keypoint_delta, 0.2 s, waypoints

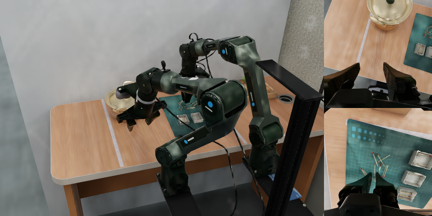R 104 703 1158, -2 100 4, 44 5 -90, 9. L -75 622 869, -20 92 33, 85 0 52, 60. Camera 734, 0 54 84, 100 0 0

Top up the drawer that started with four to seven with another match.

R502503508504500492499499500 L500500500504500502496500498
